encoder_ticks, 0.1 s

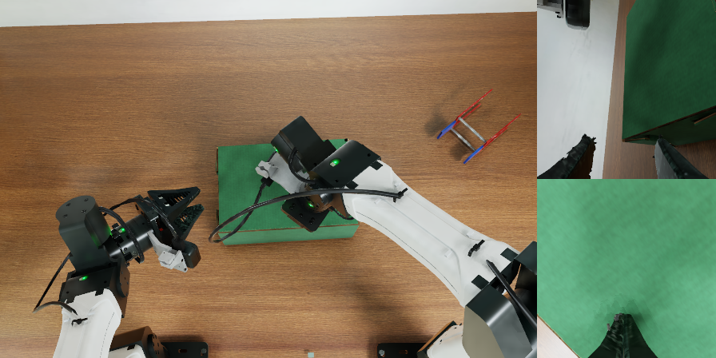R joints 39 95 71 -53 -3 -15, 264 -23 111, 14 18 -97, 81 -58 1, 0. L joints 15 58 16 8 64 101, 257 163 149, 59 -77 -24, -41 -3 -91, 40. Camera 17 12 867, 36 3 -93, 0 -100 -3
2491,3124,2858,1444,2016,1877,0,2215,2703,2231,2137,2772,3192,40

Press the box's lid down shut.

2491,3124,2858,1444,2016,1878,0,2213,2669,2246,2101,2750,3160,70
